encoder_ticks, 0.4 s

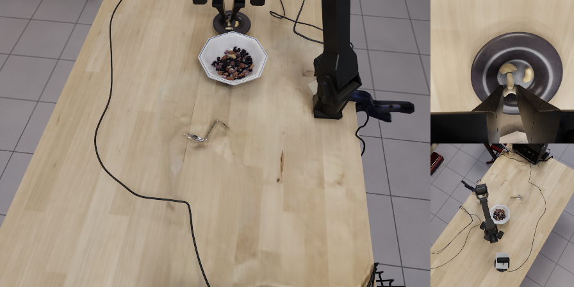R joints -46 117 87 -62 0 44, 260 -263 38, -2 4 -100, -100 -1 2, 14. Camera 247 418 597, 3 -45 -89, -100 -7 0
1529,3377,3033,1339,2043,2543,14

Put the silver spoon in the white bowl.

1613,3288,3047,1189,1994,2227,34
